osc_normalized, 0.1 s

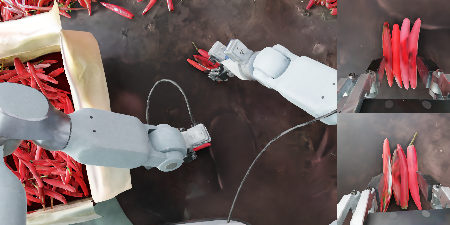R 487 -179 18, 30 40 -87, 79 -61 0, 52. L 254 -90 26, 8 -24 -97, -95 -31 0, 47. Camera 167 -20 1242, 15 -2 -99, -11 -99 0

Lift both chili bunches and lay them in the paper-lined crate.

[-0.003, 0.001, 0.043, 0.000, 0.000, 0.000, 0.07, 0.021, 0.016, 0.094, -0.014, -0.013, 0.004, 0.19]
